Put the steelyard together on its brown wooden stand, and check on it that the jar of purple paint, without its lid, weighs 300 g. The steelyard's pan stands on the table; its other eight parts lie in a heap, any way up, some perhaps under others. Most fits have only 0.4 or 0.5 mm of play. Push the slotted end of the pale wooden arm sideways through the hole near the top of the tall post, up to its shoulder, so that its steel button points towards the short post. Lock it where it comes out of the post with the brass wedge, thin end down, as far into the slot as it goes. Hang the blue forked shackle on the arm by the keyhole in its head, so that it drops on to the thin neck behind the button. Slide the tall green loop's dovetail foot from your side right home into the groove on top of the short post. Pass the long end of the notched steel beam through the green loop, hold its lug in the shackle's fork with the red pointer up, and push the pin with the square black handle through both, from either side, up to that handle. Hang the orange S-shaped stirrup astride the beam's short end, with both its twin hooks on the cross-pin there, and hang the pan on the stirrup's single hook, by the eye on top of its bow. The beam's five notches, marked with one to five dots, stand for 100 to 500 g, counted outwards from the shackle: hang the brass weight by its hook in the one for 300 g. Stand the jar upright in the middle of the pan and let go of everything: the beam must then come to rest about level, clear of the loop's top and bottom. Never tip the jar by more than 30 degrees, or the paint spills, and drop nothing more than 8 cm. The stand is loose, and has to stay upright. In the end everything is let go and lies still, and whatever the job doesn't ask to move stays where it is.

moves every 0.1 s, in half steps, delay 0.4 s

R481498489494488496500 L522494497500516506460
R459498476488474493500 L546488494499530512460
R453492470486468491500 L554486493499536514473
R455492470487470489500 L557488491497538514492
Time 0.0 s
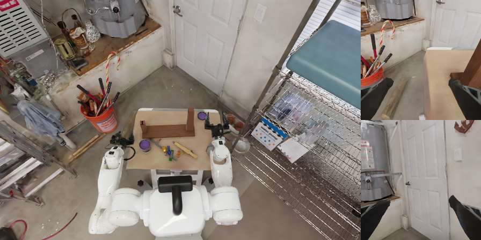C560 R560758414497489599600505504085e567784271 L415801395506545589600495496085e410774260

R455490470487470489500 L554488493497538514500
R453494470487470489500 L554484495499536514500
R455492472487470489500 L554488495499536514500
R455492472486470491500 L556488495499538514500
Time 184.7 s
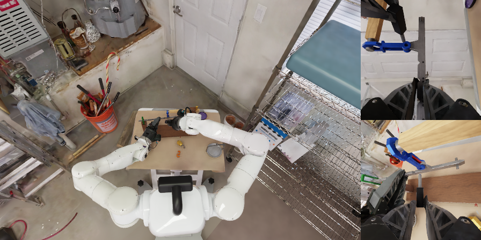C560 R487769397450576542586550512009e590708334 L470774411542499591501600501011e392737307

R496500496500506500492 L492498504500506500490
R494500496500506500492 L496498504500508500490
R494500496 L496498502
R494500496
R496502498
R496502498
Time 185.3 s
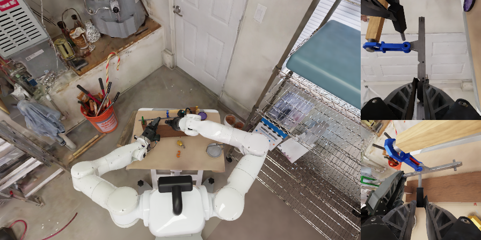C560 R487769397452576544586549509009e590708334 L470774411546499589500600500011e392737306

R498500498
hold
hold
hold
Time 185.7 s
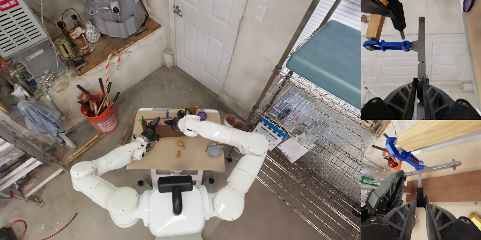C560 R487769397453576544587549508009e590708334 L470774411546500589500600500011e391736306

R500502504
R500502508
R499502512
R499500512
R500500508
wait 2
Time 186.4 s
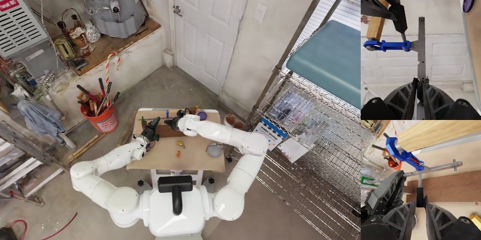C560 R486769397452576544587549508009e589708334 L470774411547500588500600501011e391736306

hold
R500500504
R500500506
R500500508
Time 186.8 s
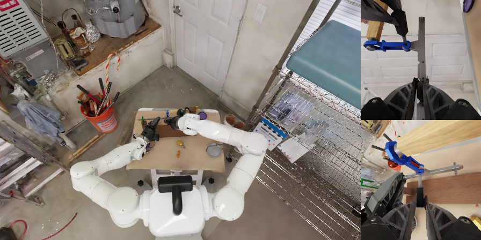C560 R486769398453576544587549508009e589708335 L470774411547500588500600501011e391736306

R500500508
R500500508
R500498508
R500498508
R500498506
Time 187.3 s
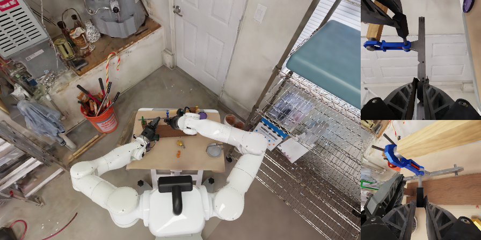C560 R486769399452576544587549508009e588708335 L470774411547500588500600501011e391736306

R500498506
R500500500
R500500500
hold
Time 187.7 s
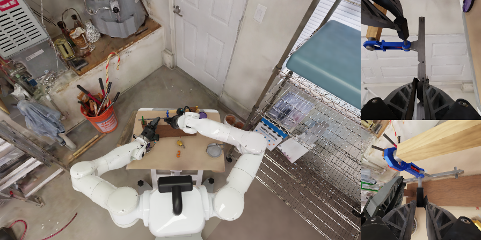C560 R486769400452576544587549508009e588708335 L469774411547500588500600500011e391736306

hold
hold
R500500506
R499500512
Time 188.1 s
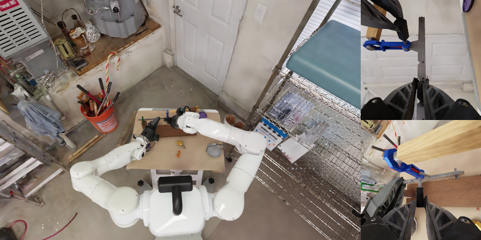C560 R486769401452576544587549508009e587708336 L469774411547500588500600500011e391736306

R499500512
R499500512
R499500514
R500500510
R500500510
R499500514
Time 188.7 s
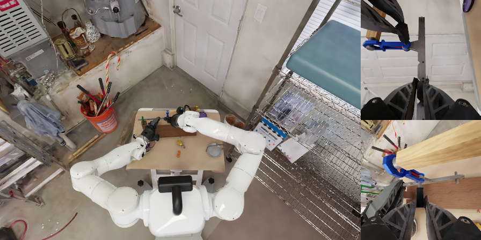C560 R486769402452576544587550508009e587708336 L469774411547500588500600500011e391736306

R499500512
R500500508
R500500500
hold
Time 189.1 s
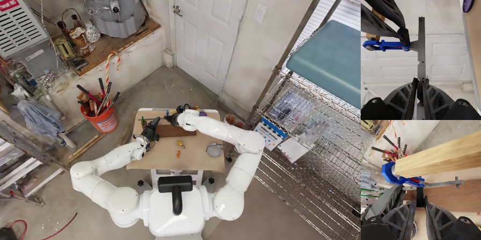C560 R486769404452576544587549508009e586708336 L469774411547500588500600500011e391736306

hold
hold
hold
R500500502500498500514
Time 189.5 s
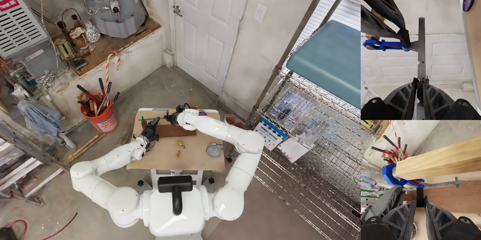C560 R485769405452576544587549508009e585708337 L469774411546500589500600501011e391736306

R500500502500498500513
R500500502500500500510
L496502504
L496502504
L496502504
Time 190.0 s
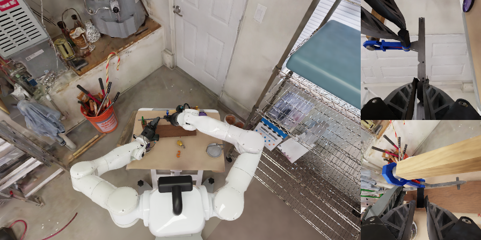C560 R485769405452576544586549509015e585709337 L470774411547500588500600500011e391736306

L496502502
hold
hold
hold
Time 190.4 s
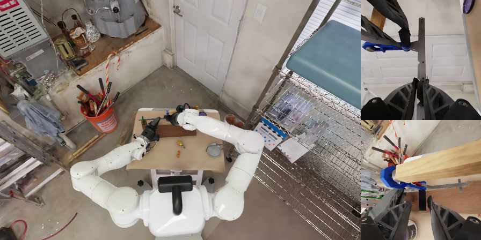C560 R485769405452576544586550509021e585709337 L470774411547499588500600500011e391736306

hold
L500500500500500500531
L500500500500500500531
L500500500500500500524
L500500500500500500506
hold
